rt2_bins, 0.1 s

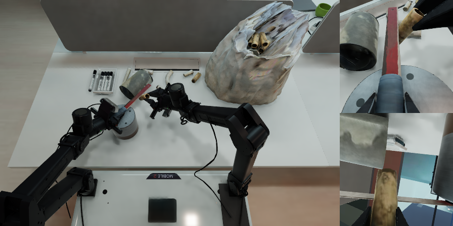R 358 71 139, 46 81 -37, -89 43 -16, 23. L 280 184 133, 72 -55 -42, -62 -79 -4, 26. Camera -158 -18 879, 51 -1 -86, 0 -100 1

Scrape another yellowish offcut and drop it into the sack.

0 127 127 131 128 128 128 255 128 128 128 127 128 128 255
